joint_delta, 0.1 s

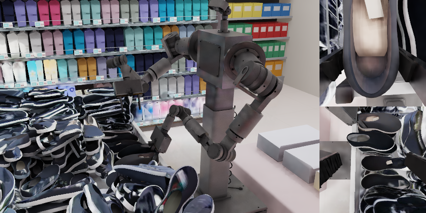R joints 153 -86 -107 -70 41 115 -43, 483 -62 402, 0 48 -88, 100 -1 0, 96. L joints 59 84 -31 -92 -3 101 -68, 443 174 189, 43 -3 -90, -6 -100 0, 59. Camera 943 1675 1068, -32 -88 -34, -94 34 0

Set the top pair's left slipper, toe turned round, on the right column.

R500500500500500500500501 L500500499500499500500459
